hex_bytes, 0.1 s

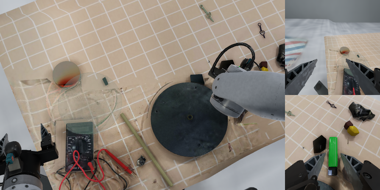R 253 1036 330, 23 90 36, 84 0 -54, 40. L -264 879 157, -22 57 79, 96 -2 28, 78. Camera 1052, 0 96 27, 100 0 0

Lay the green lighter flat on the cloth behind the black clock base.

800800800800800807FFF800800800800800800000
